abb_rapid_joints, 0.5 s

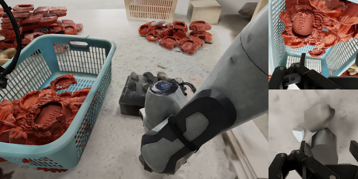R joints 40 7 -3 -153 0 159 -24, 326 -58 38, -1 -2 -100, -87 50 0, 81. L joints 3 -63 8 -160 5 125 4, 344 366 390, 47 1 -88, -2 100 0, 88. Camera -4 36 672, 75 -4 -66, -5 -100 0
T_ROB_R: MoveAbsJ [40.2,7.0,-3.0,-153.3,0.4,159.2,-24.2], vmax, fine, tool0;
T_ROB_R: g_MoveTo 80.8;
T_ROB_L: MoveAbsJ [2.8,-63.4,7.6,-160.3,4.8,125.2,4.2], vmax, fine, tool0;
T_ROB_L: g_MoveTo 88.4;

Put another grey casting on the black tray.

T_ROB_R: MoveAbsJ [39.6,9.4,-2.3,-153.0,2.0,162.3,-25.6], vmax, fine, tool0;
T_ROB_R: g_MoveTo 81.1;
